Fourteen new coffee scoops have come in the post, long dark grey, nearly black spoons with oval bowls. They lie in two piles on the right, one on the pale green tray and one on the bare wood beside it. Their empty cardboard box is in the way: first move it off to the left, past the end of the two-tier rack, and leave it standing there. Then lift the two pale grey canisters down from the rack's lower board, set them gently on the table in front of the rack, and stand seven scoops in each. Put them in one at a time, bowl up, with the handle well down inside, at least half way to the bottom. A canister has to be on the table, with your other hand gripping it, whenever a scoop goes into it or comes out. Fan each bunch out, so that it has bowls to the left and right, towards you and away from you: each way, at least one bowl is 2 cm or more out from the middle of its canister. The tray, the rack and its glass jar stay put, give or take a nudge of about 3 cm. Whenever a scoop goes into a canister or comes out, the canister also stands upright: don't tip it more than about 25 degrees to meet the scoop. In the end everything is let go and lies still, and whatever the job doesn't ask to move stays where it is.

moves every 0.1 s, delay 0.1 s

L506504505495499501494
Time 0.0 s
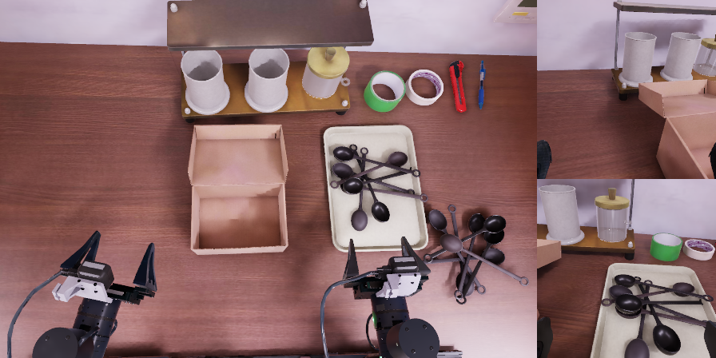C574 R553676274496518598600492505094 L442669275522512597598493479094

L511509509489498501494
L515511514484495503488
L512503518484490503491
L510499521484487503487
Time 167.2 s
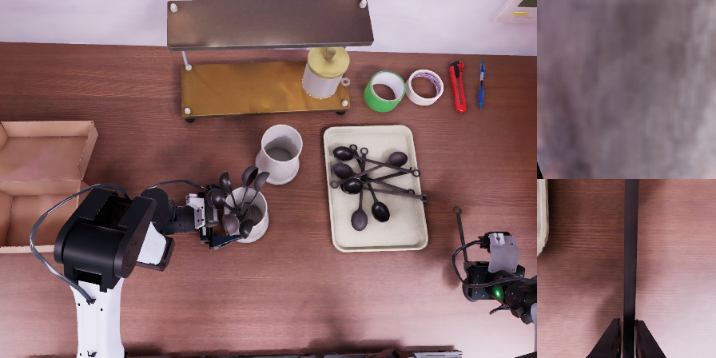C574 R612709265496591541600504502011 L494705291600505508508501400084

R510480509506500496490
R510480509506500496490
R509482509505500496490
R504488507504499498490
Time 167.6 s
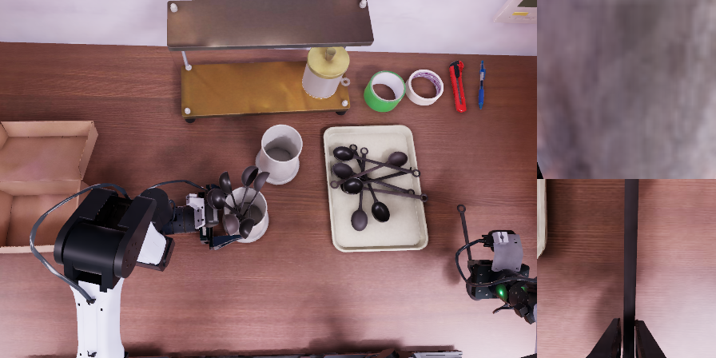C574 R615705266499590544600500503011 L494705291600505508508501400084

R501495504
R499498501
R500499501
hold
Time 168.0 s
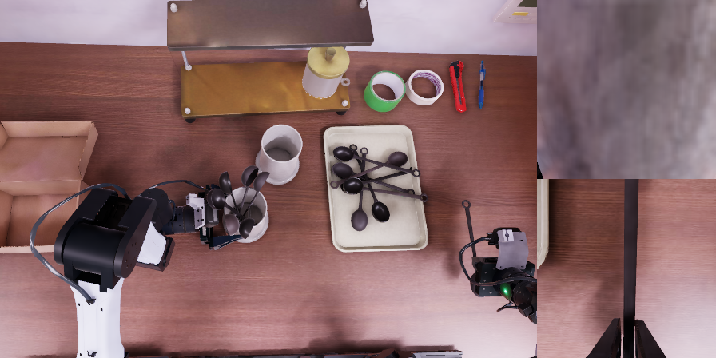C574 R615704267498589545600500503011 L494705291600505508508501400084

hold
hold
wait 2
R503486500500501502490
R505471501501503503490
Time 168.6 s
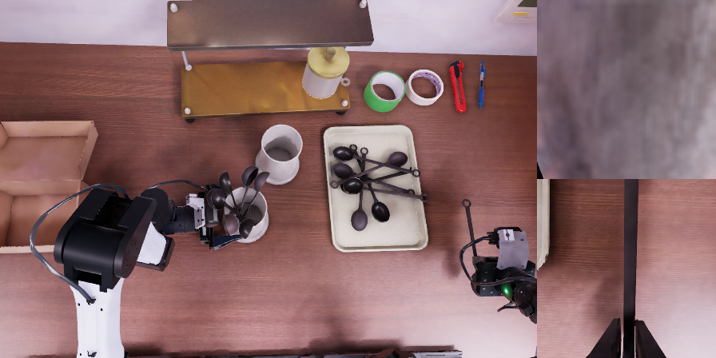C574 R614703267497589545600502503011 L494705291600505508508501400084

R501453506504506507490
R493442508506510512490
R481445511506513516490
R474452513506515519490
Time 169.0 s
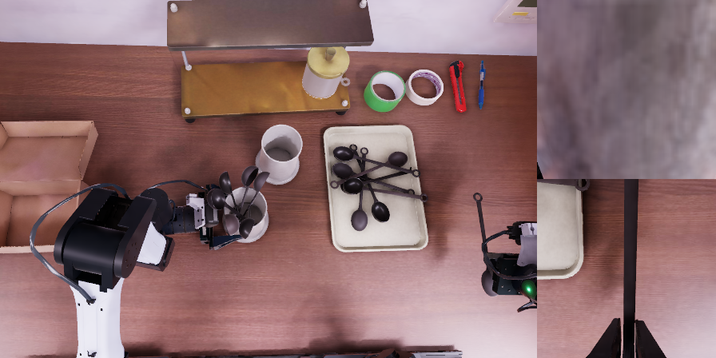C574 R612688268491588547599511499011 L494705291600505508508501400084

R465462512503516522490
R460467513502515524490
R459471513501514523490
R460473512499514523490
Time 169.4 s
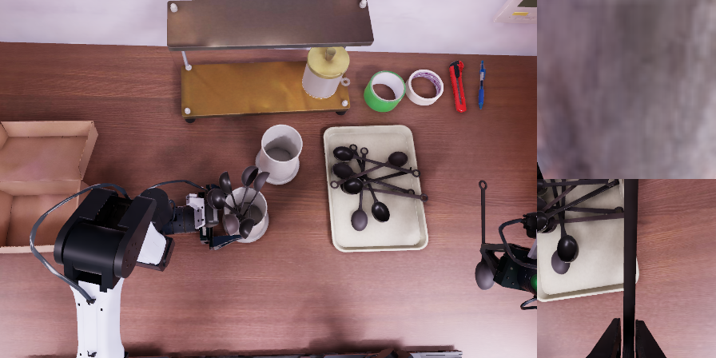C574 R601675271478583551594532487011 L494705291600505508508501400084

R469480510499511518490
R469482510498511518490
R465482508496510520490
R469484507496509517490
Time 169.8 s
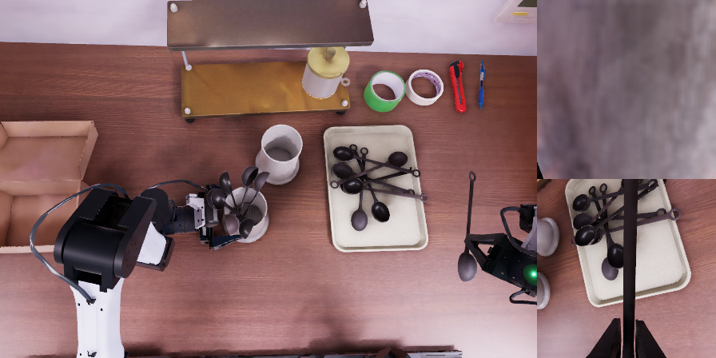C574 R588668274466578552582552477011 L494705291600505508508501400084

R469483508495509517490
R465483508493509519490
R469486507494508517490
R468485507493509517490
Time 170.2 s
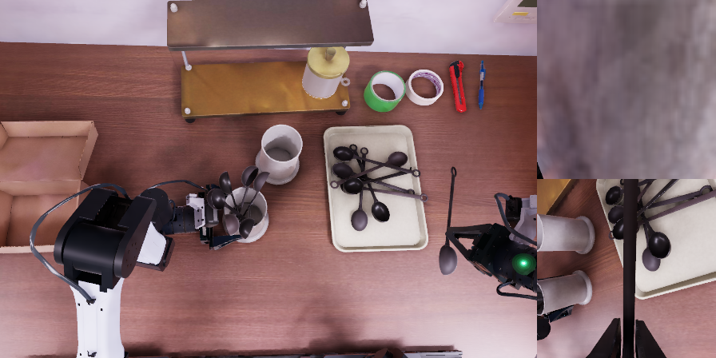C574 R579663276457575551573562470011 L494705291600505508508501400084

R464484506490509518490
R469487506491507516490
R468487506490508517490
R464486506488508519490
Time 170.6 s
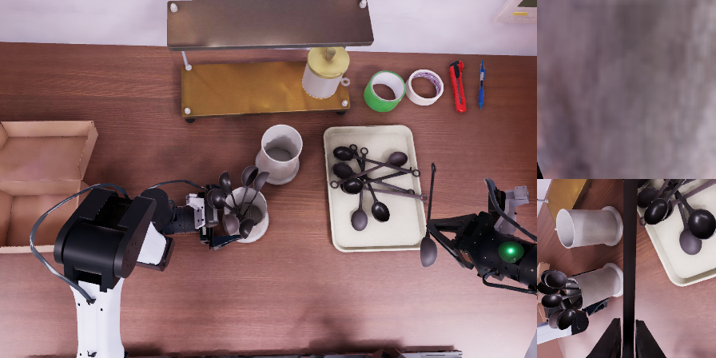C574 R568659278448571547559570461011 L494705291600505508508501400084

R469488504490507516490
R468486505488508516490
R464486505486508517490
R469488504487506515490
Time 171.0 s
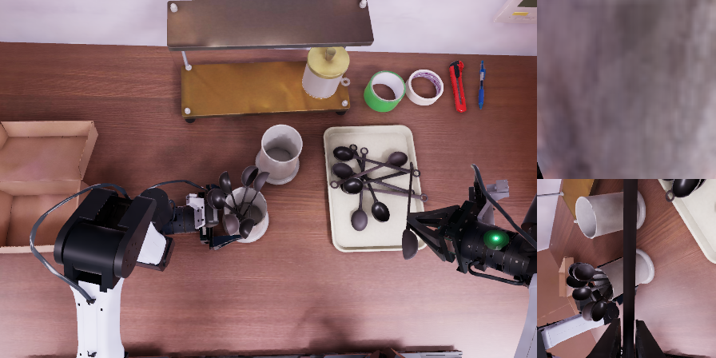C574 R557655280438566542546574451011 L494705291600505508508501400084

R468488504485507515490
R464487505483506516490
R470491504485505513490
R470491505483506514490
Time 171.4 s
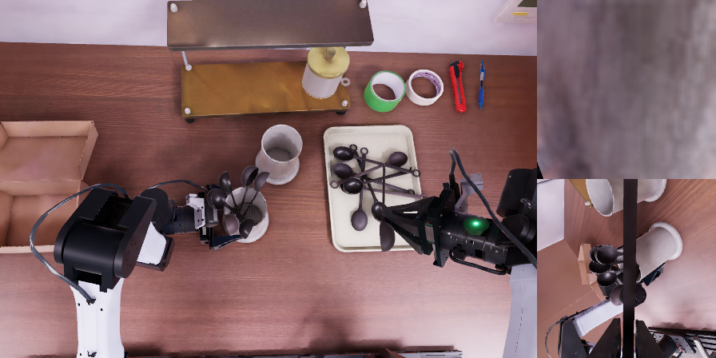C574 R547651281431563537536573442011 L494705291600505508508501400084

R466491507481506515490
R472493507484504513490
R470493507481505513490
R466493508479505514490
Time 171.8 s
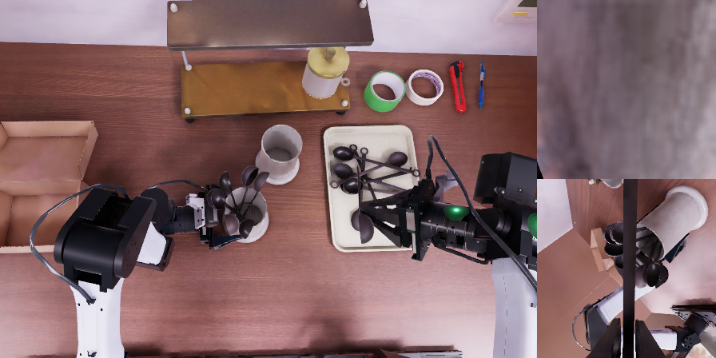C574 R536647283424558530524568431011 L494705291600505508508501400084

R472494507482504511490
R470494506479504511490
R466493508477503511490
R472496506480502508490
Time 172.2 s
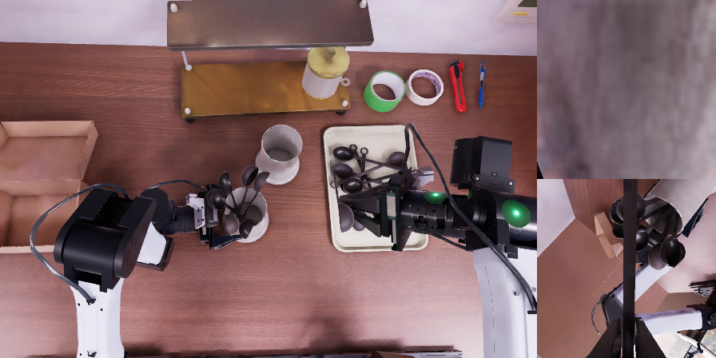C574 R527644284419554523517560422011 L494705291600505508508501400084

R471496506478502508490
R467495507476502508490
R459493507472501509490
R457492508470501509490
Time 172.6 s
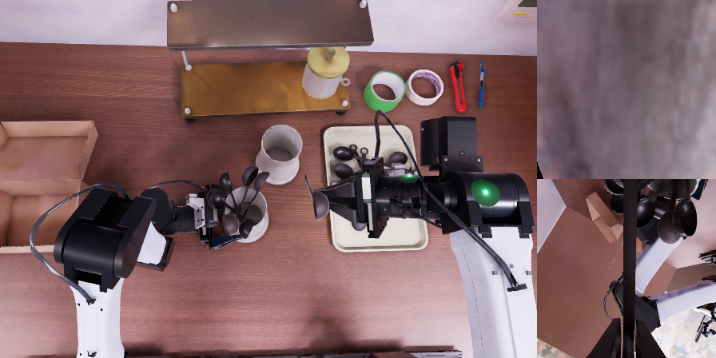C574 R517641286414550512514545412011 L494705291600505508508501400084

R457492508469502509490
R457492508469502509490
R466507505473501509490
R475522503478501508490
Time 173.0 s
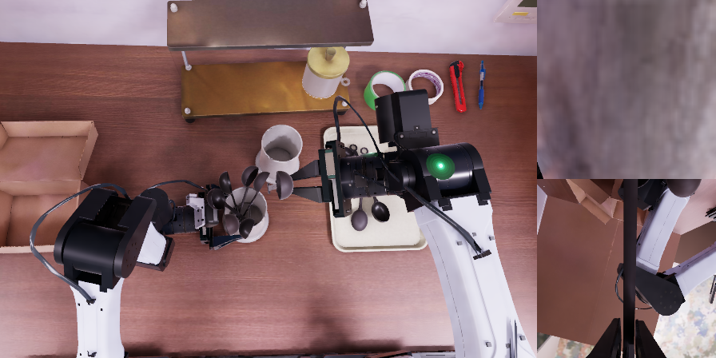C574 R502637289409541500511523403011 L494705291600505508508501400084

R488539500483501506490
R495550496485500505490
R499552495490500504490
R501550494493499505490
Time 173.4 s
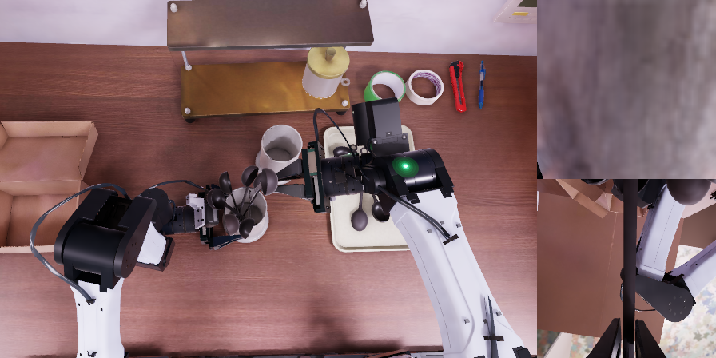C574 R499648290406535497509517402011 L494705291600505508508501400084

R503549494495499505490
R503548494496499505490
R504536496495500503490
R504535496494500502490
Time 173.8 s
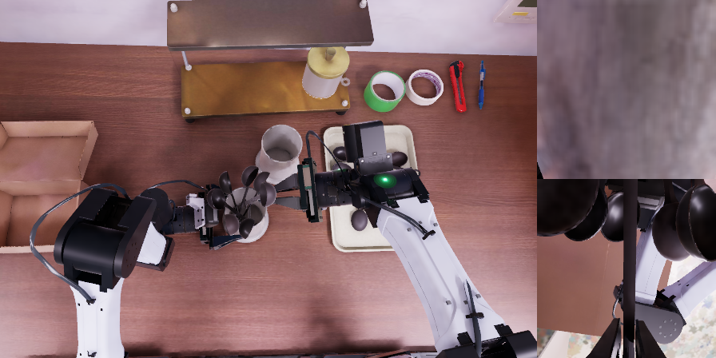C574 R499662289405529495510517402011 L494705291600505508508501400084

R503534497496500502490
R504537497496500502490
R504533496495500502490
R504528497496500502490
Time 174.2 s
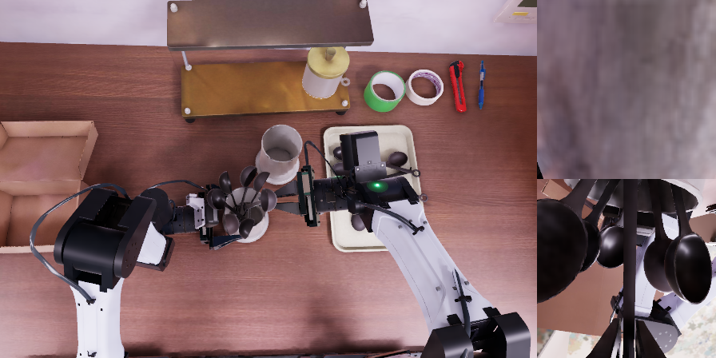C574 R499668289404527495510518402011 L494705291600505508508501400084

R503524496496500501490
R503524496495500501490
R503523496495500501490
R504523497496500501490
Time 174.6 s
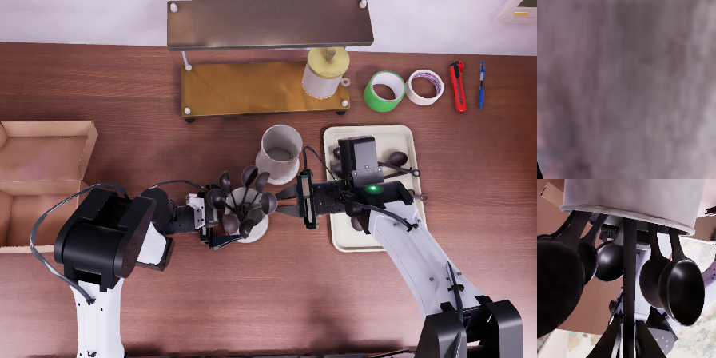C574 R499672289403525495510519402011 L494705291600505508508501400084

R504523497496501500490
R504523497496501500490
R503521496495501500490
R503518496494501500490
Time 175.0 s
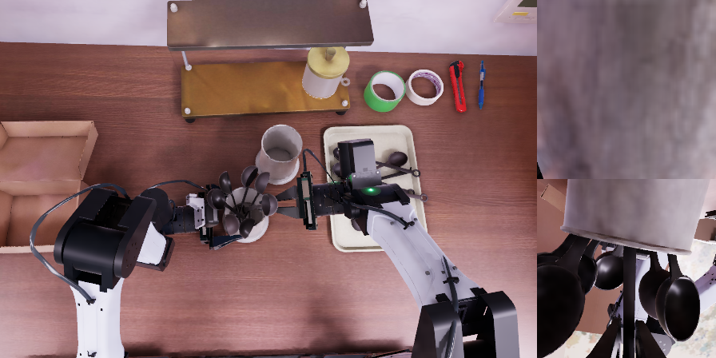C574 R499675289403524495510521403011 L494705291600505508508501400084

R503515496494501499490
R503514496494501499490
R503514496494501499490
R503514496494501499490
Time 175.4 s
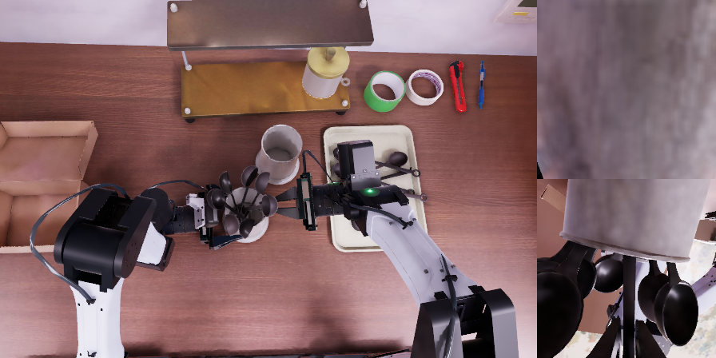C574 R500676289403524495510520403011 L494705291600505508508501400084

R502512497495501499490
R502507499497500499490
R501503500
hold
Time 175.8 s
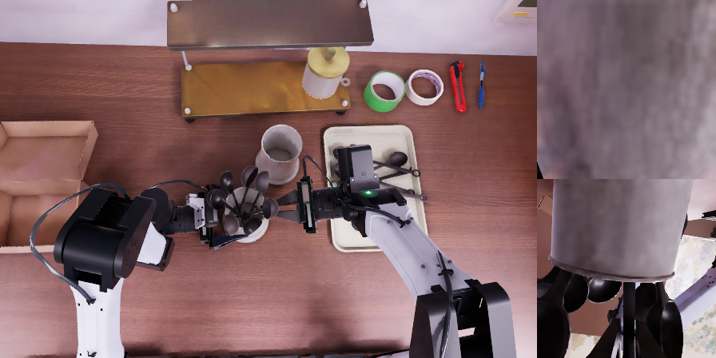C574 R500679288403524495509516402011 L494705291600505508508501400084

R499499502
hold
hold
R500498501
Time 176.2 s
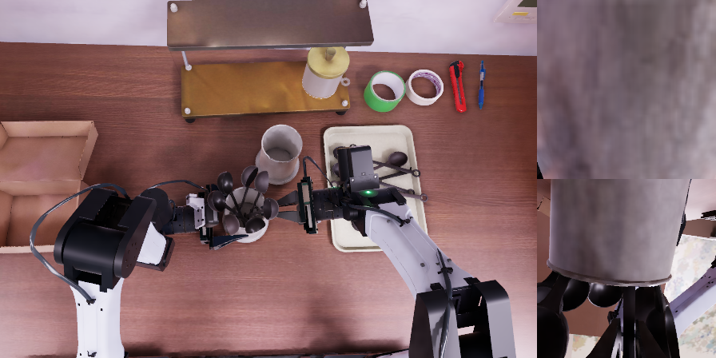C574 R500679288403524494509515402011 L494705291600505508508501400084

R499498502
R499498502
hold
hold
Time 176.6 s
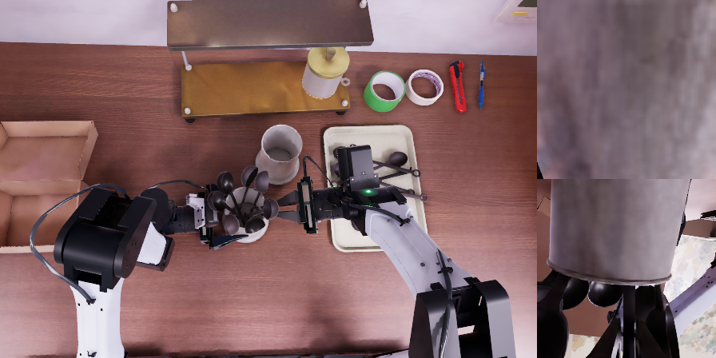C574 R500679288403524494510516402011 L494705291600505508508501400084

hold
hold
hold
R500500500500500500532
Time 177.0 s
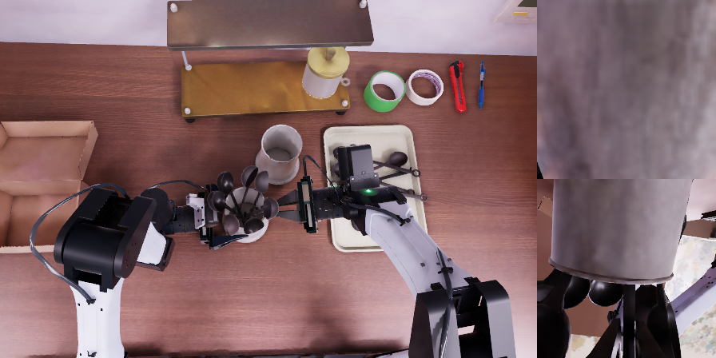C574 R500679288403524494510516402011 L494705291600505508508501400084

R500500500500500500532
R500500500500500500520
hold
hold
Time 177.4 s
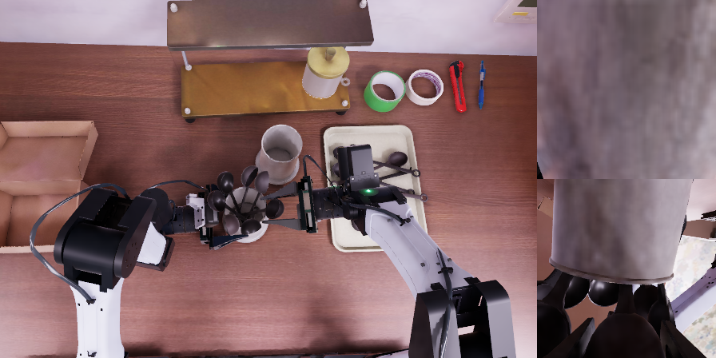C574 R500679288403524494510516402041 L494705291600505508508501400084

hold
R511497501
R522495502
R531493505504500501500
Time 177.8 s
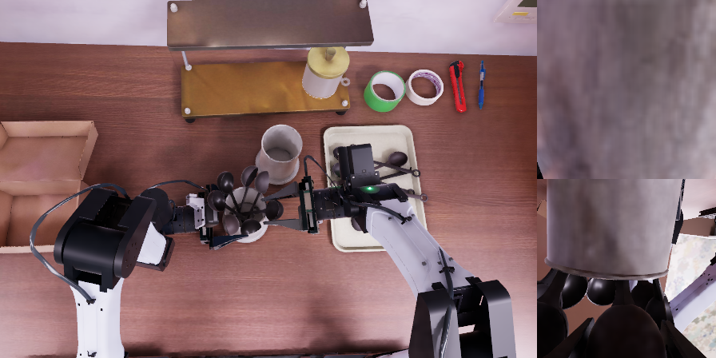C574 R502678287404525493509510401041 L494705291600505508508501400084

R534492507510499503500
R536491508516497502500
R537492510522496501500
R531497509529493497500
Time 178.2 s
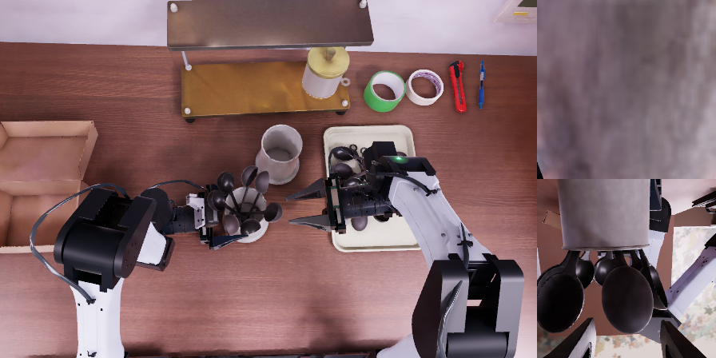C574 R515674288404525493508503400041 L494705291600505508508501400084

R525503507532490492500
R520506503530488489500
R520507501526488487500
R520508500523488486500 L499499501500499500514
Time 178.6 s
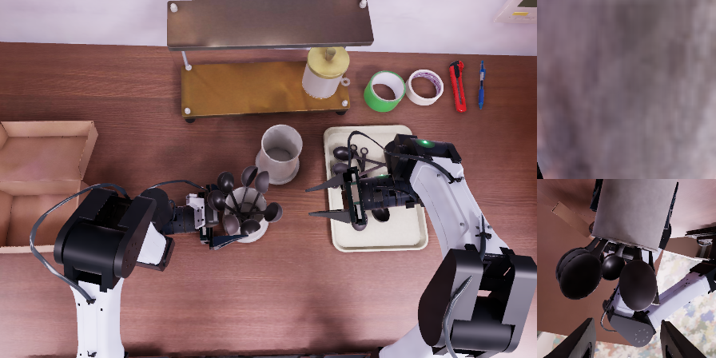C574 R522674291406535494517528406041 L494705291600505508508501400084

R521507500522489486500 L499499501500499500511
R521505500522489485512 L486499499500499500508
R522503500522489485512 L474495500
R522500501523489484529 L462493499
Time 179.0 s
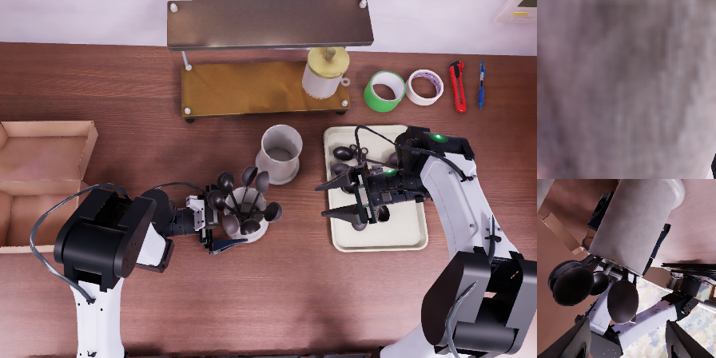C574 R528678292414550492533544416053 L492708290599507508508496400093

R523498502524489484524 L455488499504501499500
R517497501517492488511 L469482501508502499500
R516497500516492489515 L474482514512501498500
R516498501516492488515 L476484526512502498500
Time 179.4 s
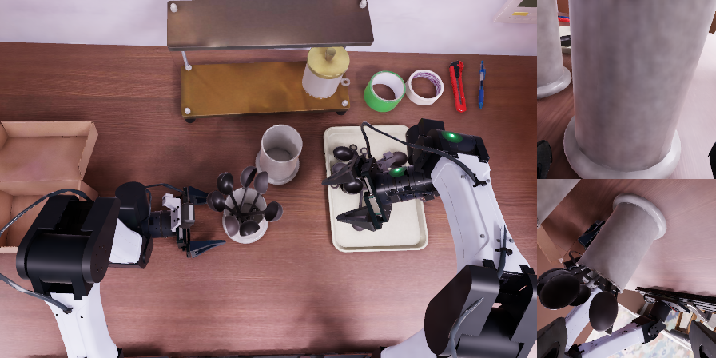C574 R533678293422562494546551428084 L481708289599508507508490401093

R515497501516493489507 L477482532513501499500
R515495502515494489500 L481484543516498501500
R515495501514494490500 L487486548518498501500
R516496501514494489500 L491487555517498501500
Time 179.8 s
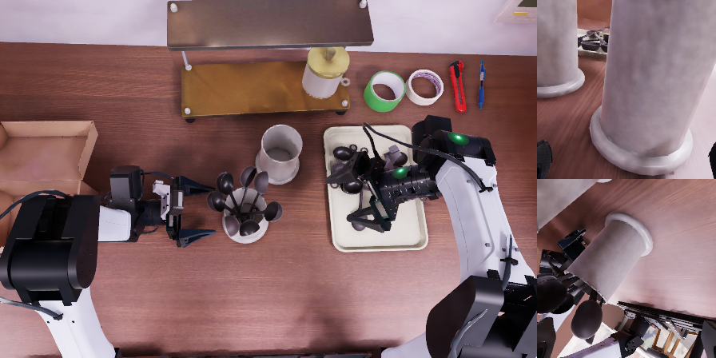C574 R537679294429570498556555438090 L477706299600506506506492400093

R513496501512495491500 L492492542509498500500
R513496500512494491500 L501496536503498500500
R515496500512494490500 L509494539
R516497501514494488500 L516494544496499499500
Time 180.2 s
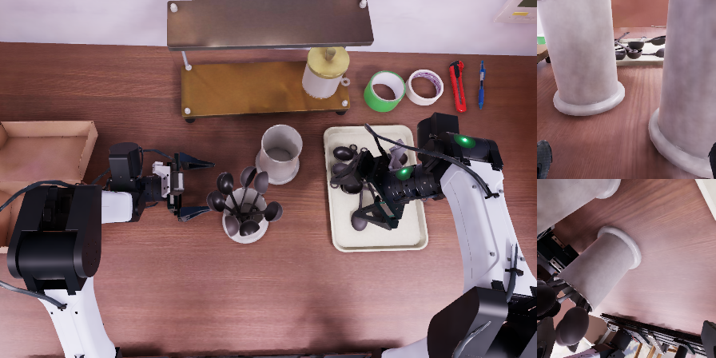C574 R540679295435576501563555445090 L477705310600506508507506400093

R513496499511495491500 L515496531491499499500
R515497497511494489500 L521496526491499499500
R519501498513493486500 L525495528494499499500
R523502499516492482500 L520494524495499499500
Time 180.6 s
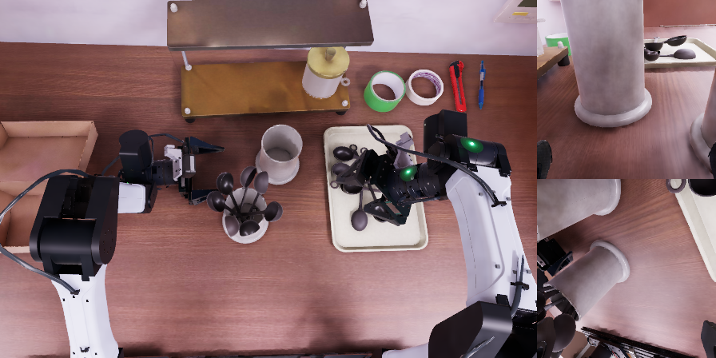C574 R544678297442581508571555456090 L483706318600506507507505400093

R524502497515491480500 L511494516494498500500
R525503496514491479500 L501493511496497500500
R526504496514491479500 L498492511
R526505496513492478500 L498491510
